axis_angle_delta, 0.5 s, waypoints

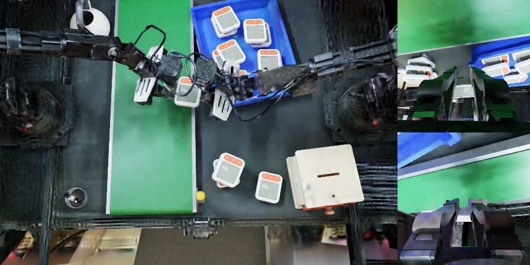R 8 -11 144, 16 62 -77, -96 28 2, 11. L 21 68 134, -18 -58 -79, 96 -26 -3, 14. Camera -304 11 989, 24 -1 -97, -2 -100 0

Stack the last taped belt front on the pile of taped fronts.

right position: -12.1 -5.8 0.0; rotation: 0.12 -0.87 0.48 2.0; gripper: 1.1
left position: -12.1 -7.8 1.0; rotation: -0.87 -0.37 -0.32 2.9; gripper: 1.4
